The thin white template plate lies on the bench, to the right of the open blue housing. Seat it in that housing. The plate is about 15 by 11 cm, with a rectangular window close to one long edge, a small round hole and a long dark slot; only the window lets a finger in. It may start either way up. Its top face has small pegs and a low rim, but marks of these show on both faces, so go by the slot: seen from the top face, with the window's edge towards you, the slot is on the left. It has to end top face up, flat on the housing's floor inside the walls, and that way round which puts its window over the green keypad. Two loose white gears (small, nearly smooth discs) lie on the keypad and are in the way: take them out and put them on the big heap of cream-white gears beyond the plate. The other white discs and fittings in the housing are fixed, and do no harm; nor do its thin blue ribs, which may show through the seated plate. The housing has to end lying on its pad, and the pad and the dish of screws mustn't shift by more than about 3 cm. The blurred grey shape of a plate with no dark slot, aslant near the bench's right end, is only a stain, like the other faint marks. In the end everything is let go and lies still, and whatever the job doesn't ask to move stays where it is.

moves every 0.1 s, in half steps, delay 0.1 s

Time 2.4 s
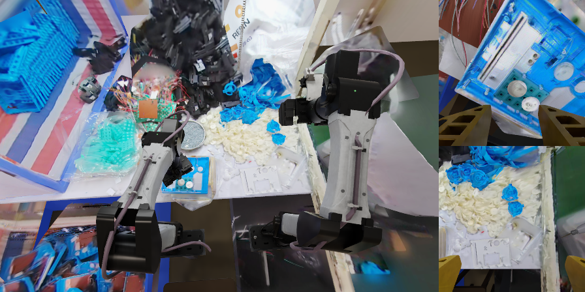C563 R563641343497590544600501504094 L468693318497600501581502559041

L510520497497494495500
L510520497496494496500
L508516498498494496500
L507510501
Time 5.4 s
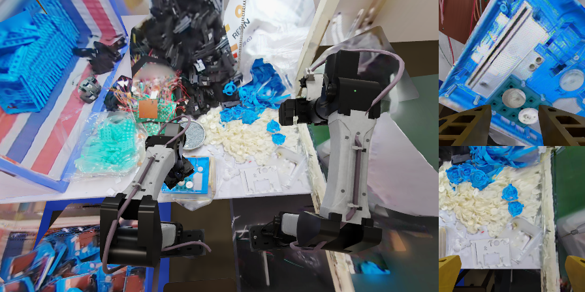C563 R563641343497590544600501504094 L469700317500600499578501563041

L501518497
L501512497
L501512497
L502514499
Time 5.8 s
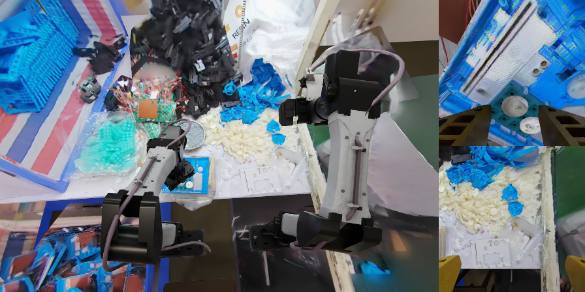C563 R563641343497590544600501504094 L469703317500600499578501563041

L502514499
L501508497
hold
hold
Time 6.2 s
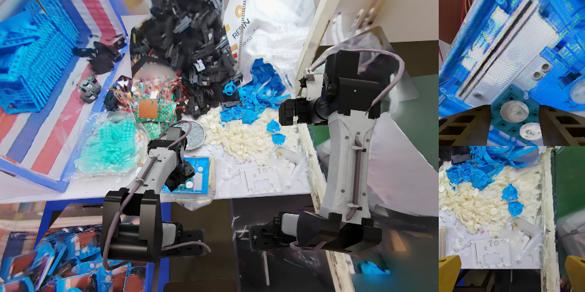C563 R563641343497590544600501504094 L469704317500600499578501563041

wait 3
L499502498498502501474
L499502498498502501474
L499502498498500501488
L497502499498500501493
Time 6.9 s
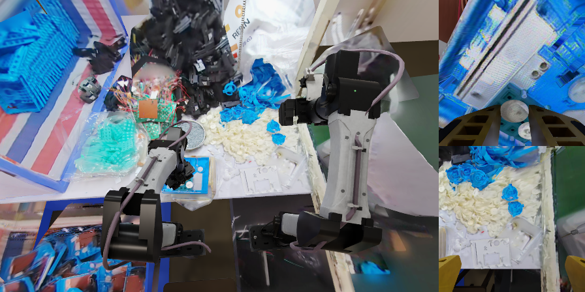C563 R563641343497590544600501504094 L470705317500600499578501563023

L497500499498500501493
L497500499498500501493
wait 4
L499474516507504501490
L502450535515506499490
L501450538515506499490
L510436542517510498490
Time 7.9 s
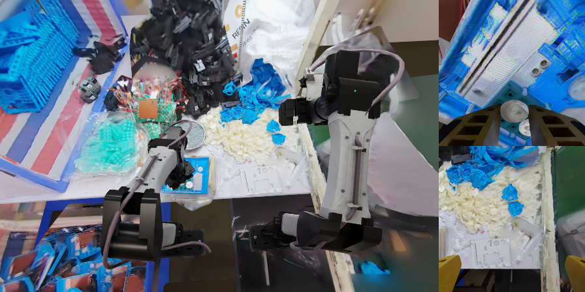C563 R563641343497590544600501504094 L470703318500600498578501562023

L517426534513516500490
L540430549513520498490
L558442563513522498490
L554462556508518498490
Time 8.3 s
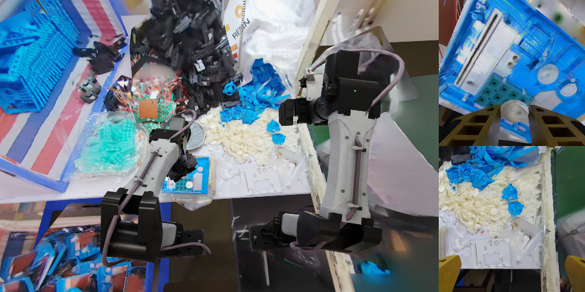C563 R563641343497590544600501504094 L474695322501600501583499556023

L556478550504514500490
L561482555504510498490
L569482562504510498490
L570486564504510498490
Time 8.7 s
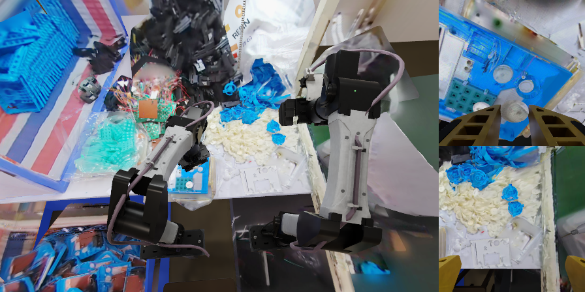C563 R563641343497590544600501504094 L484694330501600500588500547023

L574488564504512498490
L573492562504512498490
L571494563504512498490
L571494561502510499490
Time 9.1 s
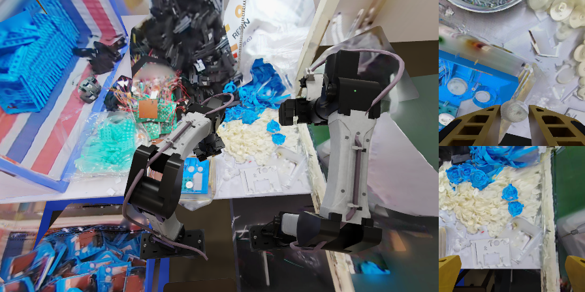C563 R563641343497590544600501504094 L495695339500600499592501540023

L571494561502510499490
L571496563504512498490
L571500563504514498490
L570502559504514498490
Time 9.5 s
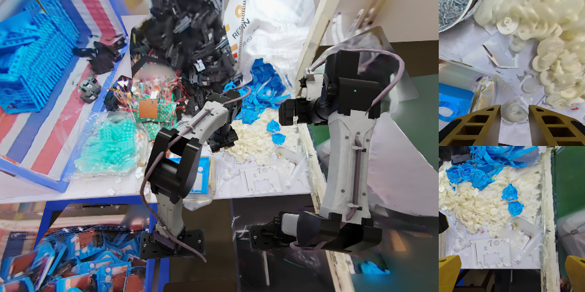C563 R563641343497590544600501504094 L507697347499600497594502533023

R499506498499496498482 L566514556504514498490
R500514496499492498482 L563522556505516497490
R500516496499490498491 L554522549504514498490
R499528494499478494500 L542520539504514498490
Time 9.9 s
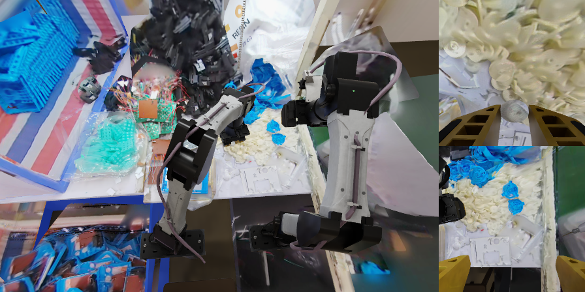C563 R562643343497591542600501505077 L517703355498600496596502527023

R497540490500466491500 L535516534505512497490
R498556483497456490500 L523504524505510497490
R497562481496450488500 L516494519505506497490
R495562480496446488500 L513486518507504496490
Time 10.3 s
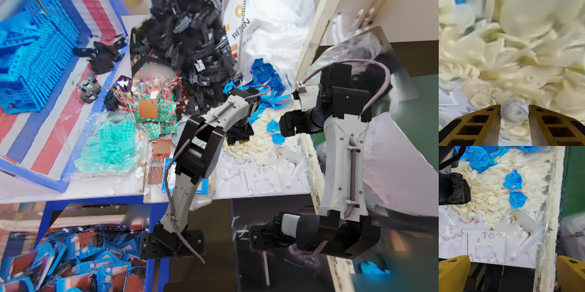C563 R563653341494593537598498519077 L520707358497600495597504523023

R495562480498444487500 L512484519507504496490
R496564482498442487500 L511486517507504496490
R497564481498442487500 L511486517507504496490
R496564482496442488500 L510486515505504497514
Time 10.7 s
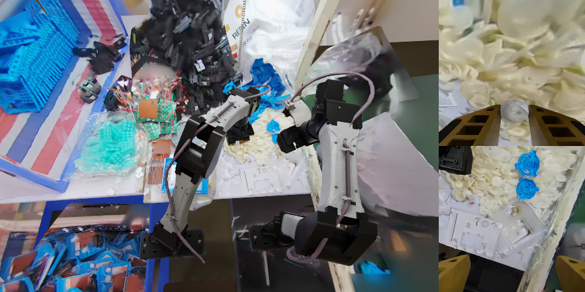C563 R563665337491595530590495543077 L520707358498600495597503523023

R497564481498442487500 L510486515505504497508
R496566484498442487500 L504474509507504496500
R497566481496442488500 L499464503507502496500
R498562483496446488500 L483444488505502497510
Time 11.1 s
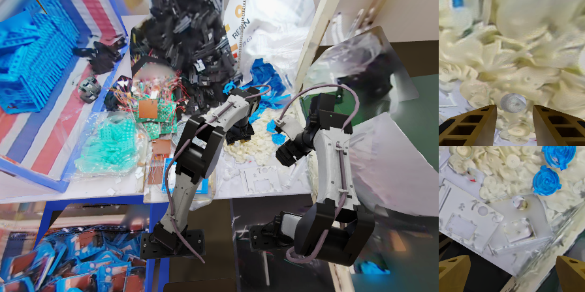C563 R562678334489597522575493566077 L521707358498600495597503523031

R501560484496450488500 L470422475507500496510
R503548487497458490500 L468412476509500496505
R503548487496460491500 L462416472513498494500
R504552489496460491500 L448432463509498496500
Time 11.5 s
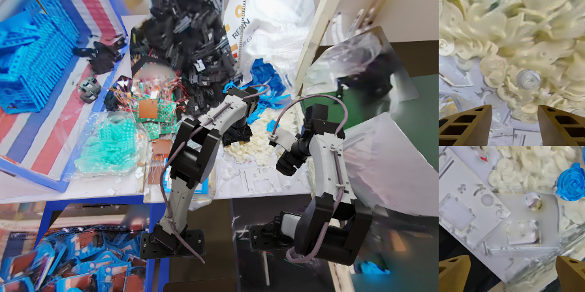C563 R562687331489598518558492581077 L517701353497600495597504523040

R504552489495462489500 L444446459507496496500
R496548488493462490500 L441456458509496496500
R493542490495462489500 L439464454509498496500
R487542491493462490500 L437468451509498496500
